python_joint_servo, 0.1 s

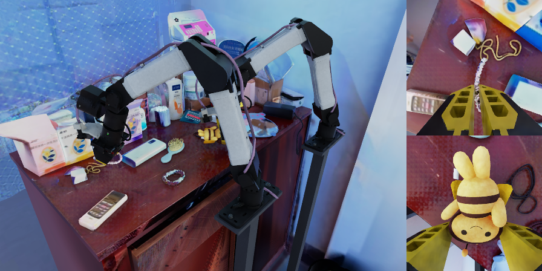R joints 52 110 77 -45 1 3, 246 70 45, 14 15 -98, 75 -66 0, 71. L joints 29 108 78 -38 0 1, 377 453 70, 32 18 -93, 48 -88 0, 6. Camera -322 770 564, 60 -63 -50, -73 -69 0
right.servo_j([0.907, 1.919, 1.344, -0.791, 0.013, 0.051])
right.gripper.move(0.071)
left.servo_j([0.514, 1.893, 1.365, -0.668, 0.008, 0.017])
left.gripper.move(0.006)

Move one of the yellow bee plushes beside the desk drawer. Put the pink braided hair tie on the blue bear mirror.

right.servo_j([0.908, 1.955, 1.330, -0.758, 0.010, 0.039])
right.gripper.move(0.060)
left.gripper.move(0.000)
